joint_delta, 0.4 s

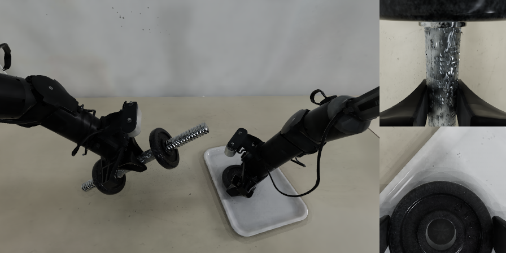R joints 17 107 -45 53 24 -86, 301 -146 24, 15 35 -92, 83 -56 -8, 95. L joints -18 93 -49 -45 40 98, 282 102 124, 13 -51 -85, -99 -13 -7, 24. Camera 16 -12 471, 74 0 -67, -1 -100 -1

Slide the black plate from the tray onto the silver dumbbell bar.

R463452466448599641459 L500500500500500500476
